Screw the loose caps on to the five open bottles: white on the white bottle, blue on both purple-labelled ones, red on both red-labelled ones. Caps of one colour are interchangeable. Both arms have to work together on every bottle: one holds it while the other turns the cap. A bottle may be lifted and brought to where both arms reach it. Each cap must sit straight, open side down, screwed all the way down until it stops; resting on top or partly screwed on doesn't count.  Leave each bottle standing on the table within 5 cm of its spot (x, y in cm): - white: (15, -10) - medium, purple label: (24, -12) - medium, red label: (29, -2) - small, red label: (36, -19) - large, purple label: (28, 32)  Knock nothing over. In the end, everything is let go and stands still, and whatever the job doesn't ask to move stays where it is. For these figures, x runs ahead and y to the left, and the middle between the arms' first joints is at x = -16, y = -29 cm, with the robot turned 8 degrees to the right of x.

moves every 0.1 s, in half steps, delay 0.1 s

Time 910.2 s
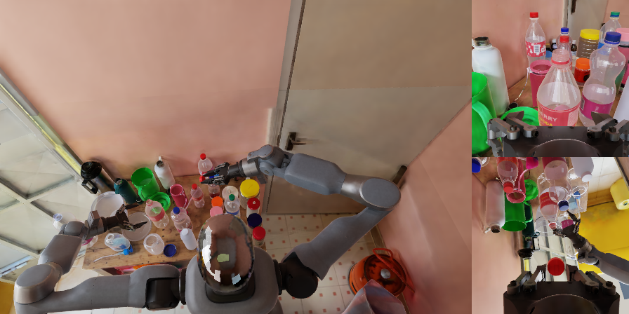C556 R460738384411546502490486401029e604686339 L384807378572550548556500417101e353712275

L533520519
L534518518
L521512512
L516508509
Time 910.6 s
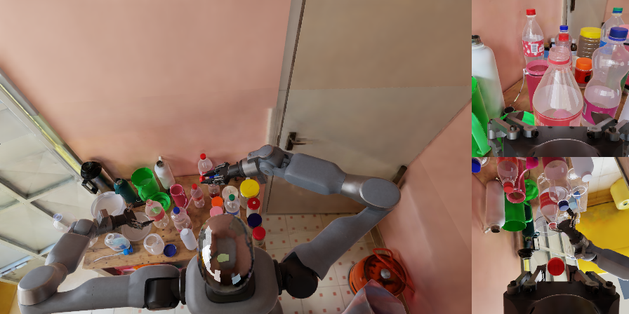C556 R460738384411546502490486401029e604686339 L390811382572550548555501417101e352717275

L516510509
L516508509
L514506508
L511504509
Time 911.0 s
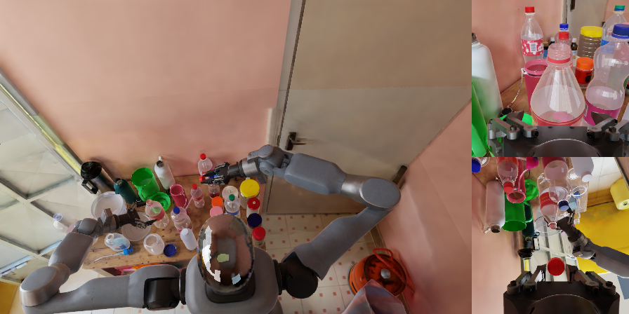C556 R460738384411546502490486401029e604686339 L393813383572550548555501417101e351721275

L512504508
L512506508
L508504506
L505500504
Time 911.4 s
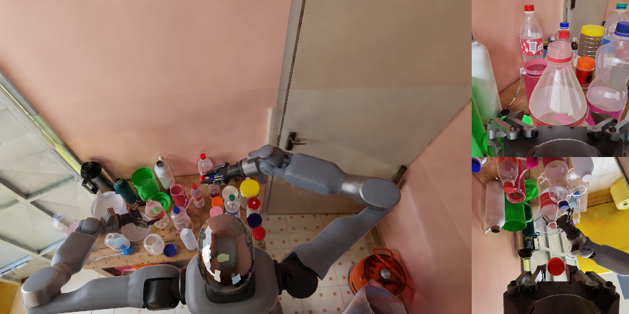C556 R460738384411546502490486401029e604686339 L395815384572550548555501417101e351723275

L501496503
hold
hold
L499498502500500500460
L499498502500500500460
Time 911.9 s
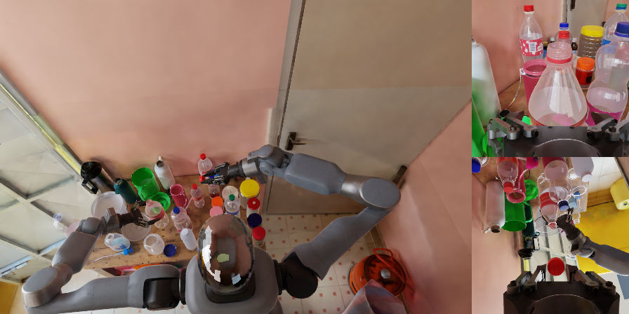C556 R460738384411546502490486401029e604686339 L396815385572550548555501417097e351724275

L500500500500500500470
L498502499500500500485
L500502500500500500485
L501502498500500500485
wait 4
R502498501510500493490 L500470500
R502496501519502491490 L500440500
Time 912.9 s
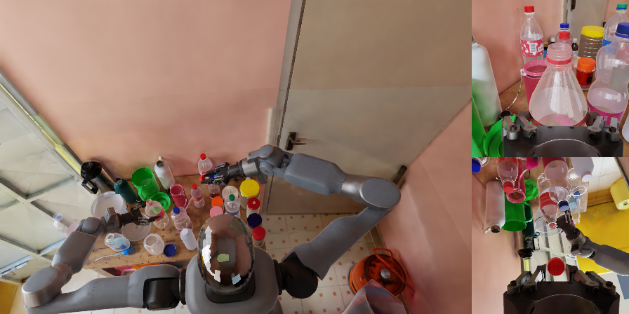C556 R460738384412547503490488401029e604686338 L396814385572549549556501417078e351722275

R499494497522500490490 L497424501
R500500496514500493490 L503450499
R499500497505500498490 L503452499
R499504497 L505438498
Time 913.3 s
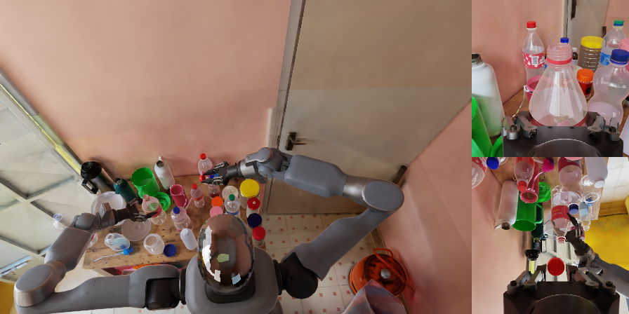C556 R460737384414550510489500401029e604684336 L395802385572550549556501417078e353712275

L501424503500502504490
L504452500e513454500
L514450502500506509490e517448501
L521444498497508516490
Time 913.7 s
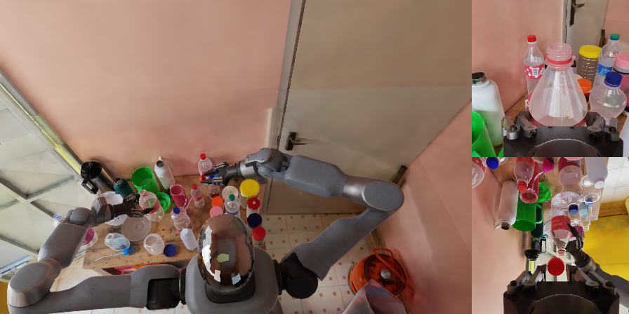C556 R460737384414550510489500401029e604684336 L396790385571552548555502416078e356701274

L522434506498508519490
L531448505497512525490
L538458504497516531490
L542464504496518533490
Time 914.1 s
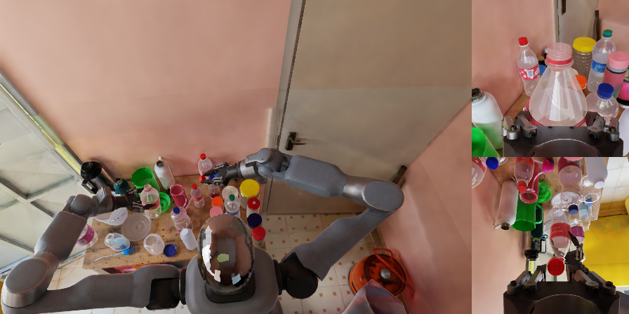C556 R460737384414550510489500401029e604684336 L400779386564564541548508413078e361689274

L542472504495518535490
L542474504495518535490
L542474504496516533490
L540476503496516533490
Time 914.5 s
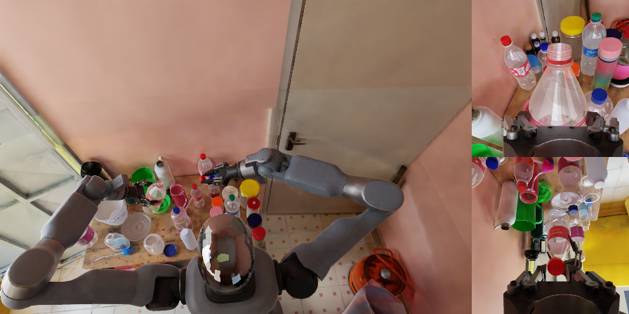C556 R460737384414550510489500401029e604684336 L408773387550581531534515407078e368677279

L539476502495518535490
L539476502495518535490
L539476502495516535490
L539476502493516534490
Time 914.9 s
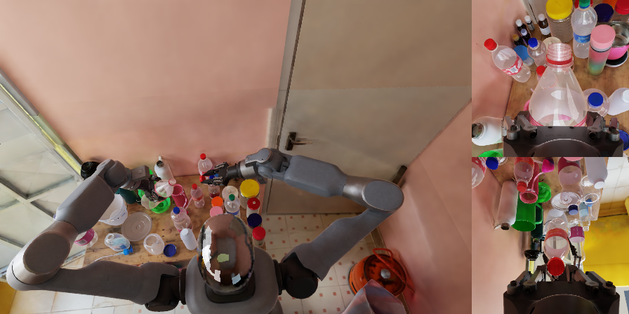C556 R460737384414550510489500401029e604684336 L417768388528593523517519403078e381663288

L540476503493518534490e568454540
L540474505496516533490e567460535
L538474504496514529490
L530480503497510521490
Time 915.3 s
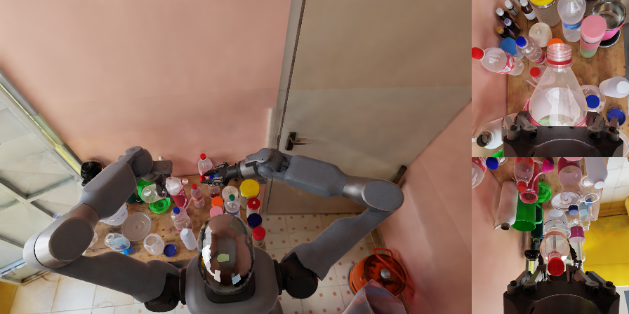C556 R460737384414550510489500401029e604684336 L424763388510598517503517401078e393654294

L523484504499504511490
L520486500
L520486500499502502490
L515488500
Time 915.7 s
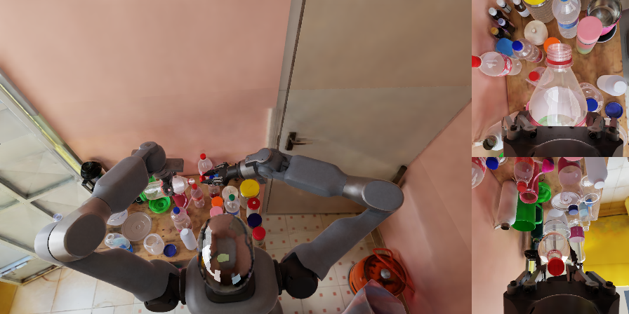C556 R460737384414550510489500401029e604684336 L429761388504599516499516401078e401650296

L513488501501502503490
L511490501
L513490500
L511490501
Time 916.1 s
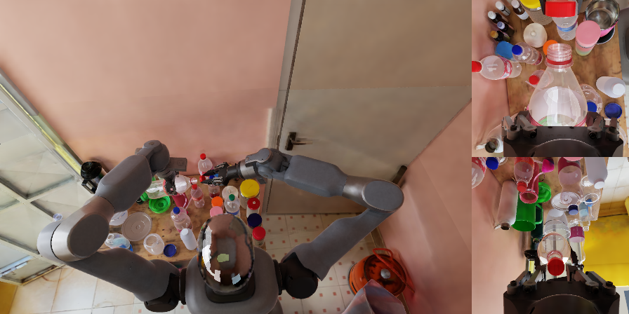C556 R460737384414550510489500401029e604684336 L431759388503599516497516401078e403650296

L509490500501500503490
L506492501
L504496502
hold
